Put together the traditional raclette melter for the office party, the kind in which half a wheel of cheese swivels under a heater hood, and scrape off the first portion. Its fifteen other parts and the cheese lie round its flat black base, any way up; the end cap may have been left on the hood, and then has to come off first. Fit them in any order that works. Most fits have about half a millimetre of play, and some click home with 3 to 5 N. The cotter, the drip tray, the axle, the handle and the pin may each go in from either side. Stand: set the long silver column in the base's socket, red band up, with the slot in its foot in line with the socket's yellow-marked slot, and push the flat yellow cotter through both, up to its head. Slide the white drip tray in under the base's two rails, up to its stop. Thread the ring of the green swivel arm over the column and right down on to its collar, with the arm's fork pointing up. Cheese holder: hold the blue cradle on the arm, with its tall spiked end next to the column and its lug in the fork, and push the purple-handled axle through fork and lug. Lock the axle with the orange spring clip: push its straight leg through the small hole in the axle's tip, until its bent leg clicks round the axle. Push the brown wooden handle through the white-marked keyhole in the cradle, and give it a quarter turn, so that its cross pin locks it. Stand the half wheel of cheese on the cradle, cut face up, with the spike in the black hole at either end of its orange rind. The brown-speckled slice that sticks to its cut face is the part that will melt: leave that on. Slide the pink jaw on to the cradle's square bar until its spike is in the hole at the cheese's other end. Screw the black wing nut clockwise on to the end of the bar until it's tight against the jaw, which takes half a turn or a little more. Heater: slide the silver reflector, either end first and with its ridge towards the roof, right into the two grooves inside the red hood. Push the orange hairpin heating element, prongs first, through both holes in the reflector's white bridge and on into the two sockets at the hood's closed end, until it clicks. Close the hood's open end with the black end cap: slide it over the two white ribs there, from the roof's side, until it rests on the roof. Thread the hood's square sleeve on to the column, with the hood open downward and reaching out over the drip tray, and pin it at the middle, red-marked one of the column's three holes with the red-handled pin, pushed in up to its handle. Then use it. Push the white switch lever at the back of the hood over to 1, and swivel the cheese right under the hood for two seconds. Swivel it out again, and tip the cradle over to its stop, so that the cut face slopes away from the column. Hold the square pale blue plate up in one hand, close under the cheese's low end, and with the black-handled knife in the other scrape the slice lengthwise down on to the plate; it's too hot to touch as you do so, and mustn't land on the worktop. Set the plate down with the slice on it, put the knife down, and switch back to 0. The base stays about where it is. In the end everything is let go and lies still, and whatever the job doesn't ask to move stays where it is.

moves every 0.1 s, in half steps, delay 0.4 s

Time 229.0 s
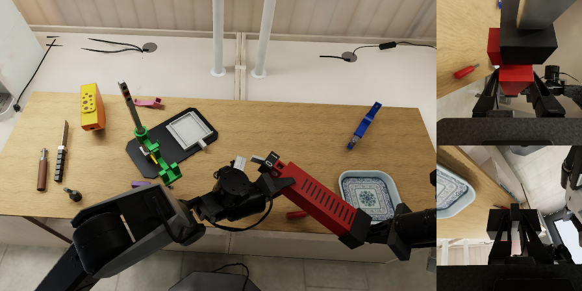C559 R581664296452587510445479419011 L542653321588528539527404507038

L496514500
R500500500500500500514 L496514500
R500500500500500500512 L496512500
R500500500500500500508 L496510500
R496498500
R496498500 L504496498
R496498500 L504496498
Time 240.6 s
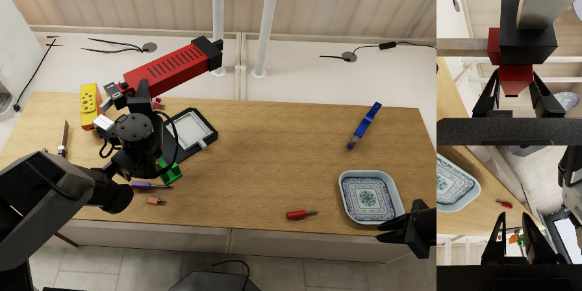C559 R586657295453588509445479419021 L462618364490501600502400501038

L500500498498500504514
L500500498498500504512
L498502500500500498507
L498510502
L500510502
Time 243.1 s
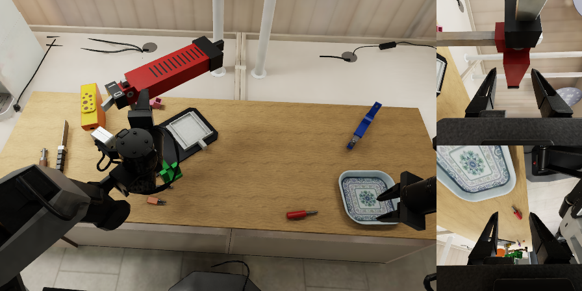C559 R592660312474596511474504404041 L464619354492503600506400503049

R504510560513472479500 L556526498494524528500
R504508560513472479500 L556526496496524530500
R504508560512472477500 L556528494496524530500
R502508560512474477500 L556530494496524528500
R502510558510474477500 L554530492498526528500
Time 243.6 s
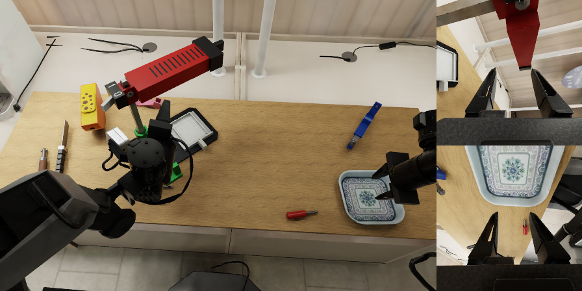C559 R595662325490598517501518402041 L476625352509508599530405505049

R502510558510472475500 L554530492498526528500
R500510558510472475500 L551532490500526528500
R500508558510474475500 L553530488502526528500
R500508556510474475500 L551532486502526528500
R500510556508474475500 L551530484502528526500
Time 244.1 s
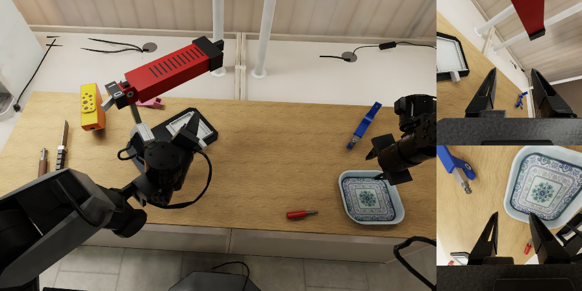C559 R597663338504597525527523406041 L487632351526515596553415499049

R500510554508476473500 L549532483502528526500
R500512556508476473500 L549532483502528526500
R500512552506476474500 L551534480504530526500
R502512552506478474500 L549532479506530524500
R502514550506478472500 L546534477506530524500
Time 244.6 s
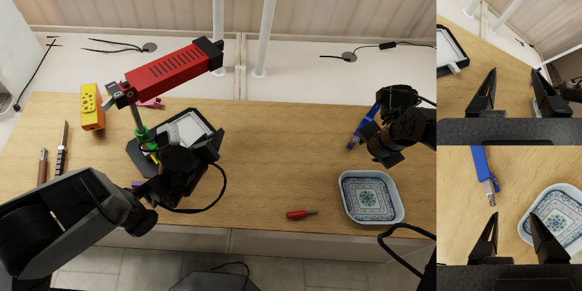C559 R599665352519591536553521418041 L500640347543523587571431483049

R502516550506478472500 L546534475506530524500
R509524545504482476500 L544534475508530522500
R517532545502486478500 L544534473507530520500
R512524527501494488500 L542534471507532520500
R501512510 L542534469507532520500
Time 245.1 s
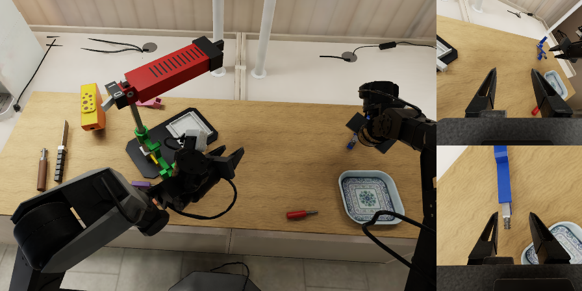C559 R601667365534581547574507433041 L512650341560532573577452459049

L540532469509532517500
R498496502 L540534467509534517500
R498496502 L538536467509534517500
R498496502 L536534465511534515500
R500496502 L536534463511534513500
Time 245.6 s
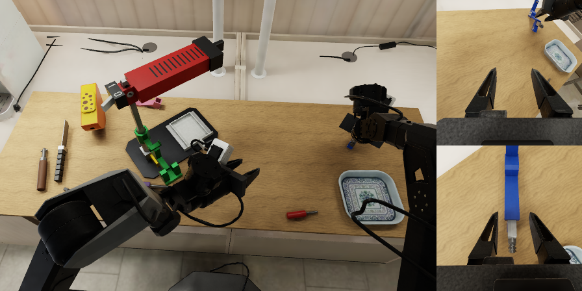C559 R603673371539578549579499438041 L521658335571539559570467437049

L534534464511534513500
L533534462511534511500
L533532462511534509500
L520520477506520506500
L517518481506518504500
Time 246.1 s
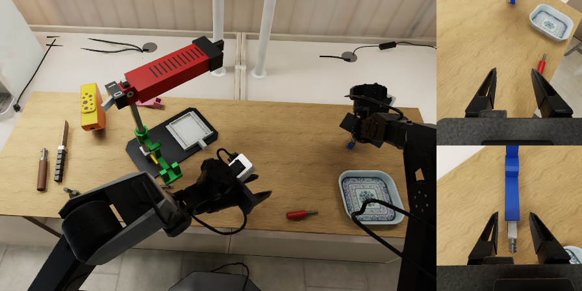C559 R603672371539578549579500438041 L530667326580545539551484416049

L518518477508522503500
L520518477506520504500
L513514483504514504500
L513508489504510502500
L513506489504510500500
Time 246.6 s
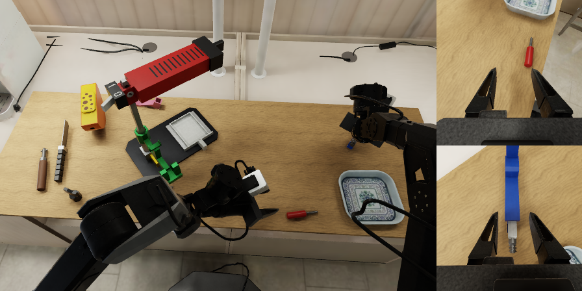C559 R603672371539578550579500438041 L536674319585548523529494404049

L513508487504510500500
L511510489504510502500
L511508491504510502500
L513506491502508500500
L511506491502506500500
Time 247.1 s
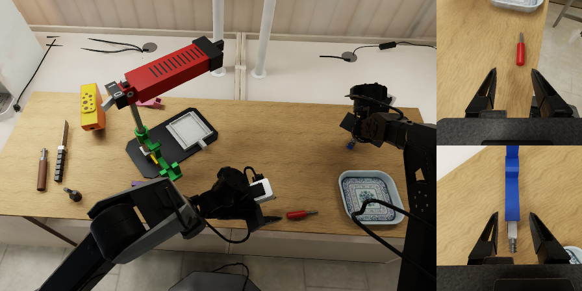C559 R603672371539578550579500438041 L539677315585550516520497402049

L508502493
L504500496
L502498498
L502496498
L502496498
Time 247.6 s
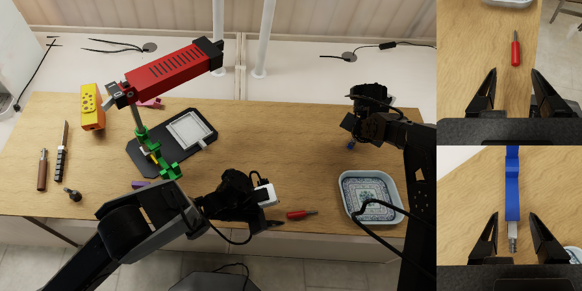C559 R603672371539578550579500438041 L541679314586550512515499401049

L504496500
hold
hold
hold
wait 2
L514510501500502502485
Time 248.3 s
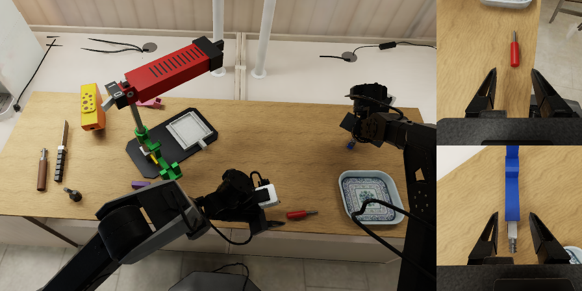C559 R603672371539578550579500438041 L541679313586550512514500401049

L524516502500502502485
L526520500498500502492
L520518501
L516512503
L514510505
L514512505
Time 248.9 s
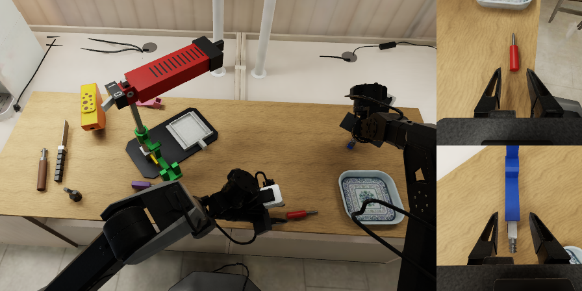C559 R603672371539578550579500438041 L545681313586551511513500401034

L512512503
L512512503
L510508503
L504504502
hold
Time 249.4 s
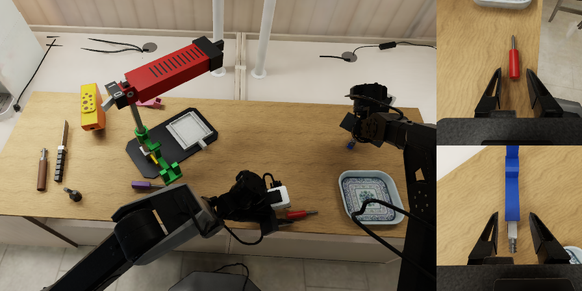C559 R603672371539578550579500438041 L548683314586551511513500401034

hold
hold
L500502502500500500474
L500502502500500500474
L500502500500500500487
L498502500500500500493
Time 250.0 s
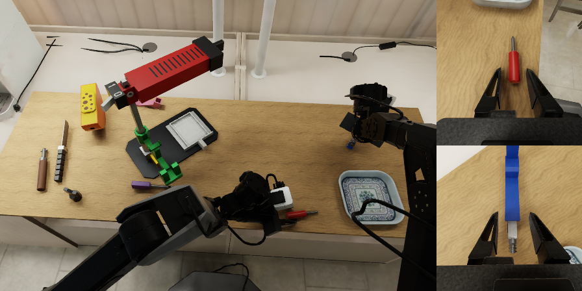C559 R603672371539578550579500438041 L550684314585551511513500401034

L500502500500500500493
L500502500500500500493
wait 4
L496470506498496502490
L495438512498492502490
L490430525494482502490
L486434535490472501490
L479452540488466503490
